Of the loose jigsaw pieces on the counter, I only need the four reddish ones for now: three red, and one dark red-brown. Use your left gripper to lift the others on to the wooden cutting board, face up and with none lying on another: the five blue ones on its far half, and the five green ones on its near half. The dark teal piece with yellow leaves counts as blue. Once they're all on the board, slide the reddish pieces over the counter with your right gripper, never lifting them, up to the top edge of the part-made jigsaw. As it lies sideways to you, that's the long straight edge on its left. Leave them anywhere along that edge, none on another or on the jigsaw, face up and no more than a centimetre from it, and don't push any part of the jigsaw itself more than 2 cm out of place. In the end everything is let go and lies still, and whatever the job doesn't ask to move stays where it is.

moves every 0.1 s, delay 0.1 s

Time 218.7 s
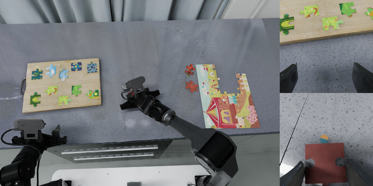C566 R499717343475581553591500542045 L421693300496569572600503503069

R510506499499503498492 L498514504493500498500
R519507497497506497495 L498514504492500498500
R533508495496512496495 L499514504492500498500
R546509494495517495506 L499514504492499498500
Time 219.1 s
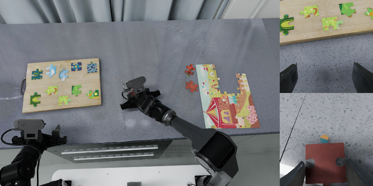C566 R503717342479582553593500536044 L421693300496569572600503502069

R540509495496514496500 L498514504492499498500
R542510495495515496500 L498514504492499498500
R545510494494516495500 L498513504493500498500
R539510494495514495500 L498514504493500498500
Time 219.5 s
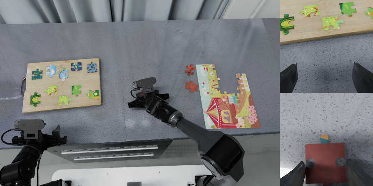C566 R512717342486583554597501523044 L421694300496570572600503503069

R543511493494515495500 L498514504493500498500
R547511492494516495500 L499514504492500498500
R542511493494513495500 L499514504492499498500
R544512491493516496500 L498514504492499498500
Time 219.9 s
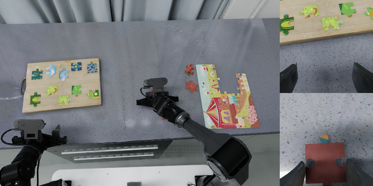C566 R523717341495585552600501508044 L421693300496569572600503502069

R547513489492518497500 L498514504493499498500
R540513489492515498500 L498513505493500498500
R543513488492515497500 L498513505493500498500
R547514487492516497500 L498514504493500498500
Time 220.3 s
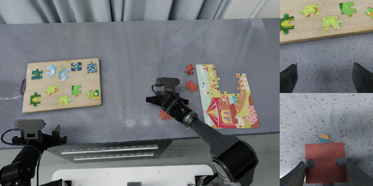C566 R533717341501587550600502493044 L421693300496569572600503502069

R544514488492515496500 L498514504493500498500
R547514487491515496500 L498514504492499498500
R549514487491515497500 L499514504492499498500
R548514486491514497500 L498514504492499498500
